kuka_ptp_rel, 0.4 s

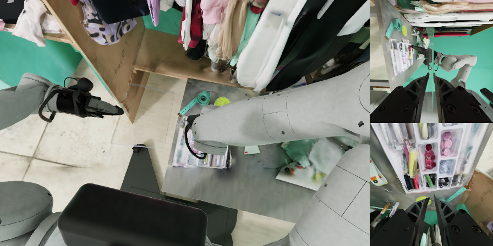R joints -153 75 125 -123 -12 21 42, 369 -70 67, 42 0 -91, 1 100 0, 17. L joints 63 -6 -27 -94 -103 53 -68, 291 194 201, 3 -100 -7, 0 -7 100, 14. Camera 105 -40 767, 32 7 -94, 23 -97 0

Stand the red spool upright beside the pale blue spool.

R: PTP_REL {A1 -2.49, A2 -1.76, A3 -5.22, A4 -1.85, A5 -4.87, A6 4.81, A7 -2.66}
R: GRIP(16.6)
L: GRIP(0.0)
